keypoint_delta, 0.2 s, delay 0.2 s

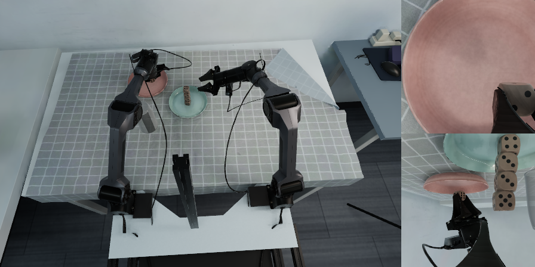R -12 805 652, -88 47 10, -12 0 -99, 49. L -253 870 748, -18 92 34, 86 -2 51, 26. Camera 937, -2 89 46, 100 2 0

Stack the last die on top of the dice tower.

R513491498501500502502501493 L503502500470501484516499508
